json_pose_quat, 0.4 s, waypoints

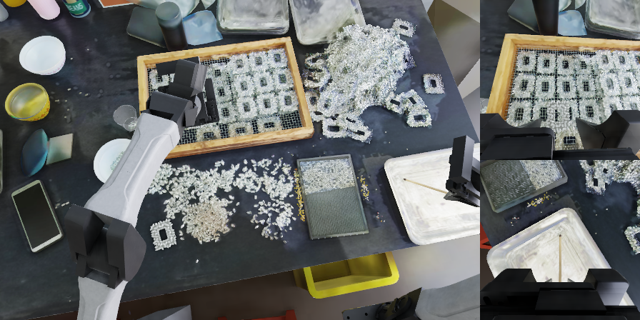R 241 -531 20, 20 37 -91, 87 -50 -1, 32. L 536 41 37, 58 -5 -81, -2 -100 5, 74. Camera 144 -8 763, 34 -5 -94, -18 -98 -1
{"right": {"position": [0.241, -0.531, 0.020], "rotation": [0.115, -0.846, -0.486, -0.185], "gripper": 0.032}, "left": {"position": [0.536, 0.041, 0.037], "rotation": [0.027, 0.952, 0.001, 0.305], "gripper": 0.074}}

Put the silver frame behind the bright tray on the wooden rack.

{"right": {"position": [0.257, -0.533, 0.068], "rotation": [0.103, -0.838, -0.510, -0.163]}, "left": {"position": [0.497, 0.059, 0.090], "rotation": [0.021, 0.955, 0.013, 0.295]}}
